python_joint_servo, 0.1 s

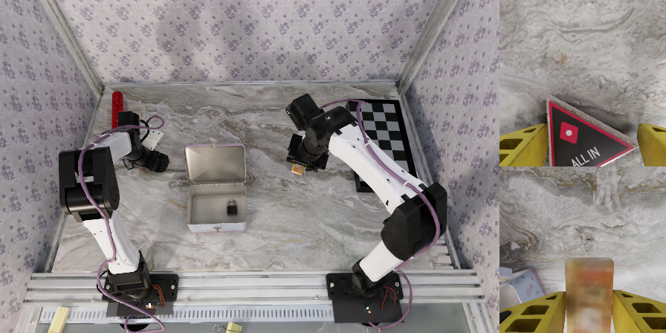R joints 30 91 86 -69 0 49, 292 -133 178, 22 12 -97, -29 -94 -18, 29. L joints 5 109 66 -31 10 25, 394 323 13, 29 -13 -95, -35 -94 2, 58. Camera -175 0 952, 51 1 -86, 0 -100 -1
right.servo_j([0.531, 1.595, 1.498, -1.212, 0.007, 0.852])
right.gripper.move(0.029)
left.servo_j([0.084, 1.897, 1.159, -0.547, 0.167, 0.445])
left.gripper.move(0.058)

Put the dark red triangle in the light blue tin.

right.servo_j([0.624, 1.699, 1.607, -1.242, 0.038, 0.907])
right.gripper.move(0.021)
left.servo_j([0.085, 1.844, 1.212, -0.629, 0.160, 0.439])
left.gripper.move(0.052)
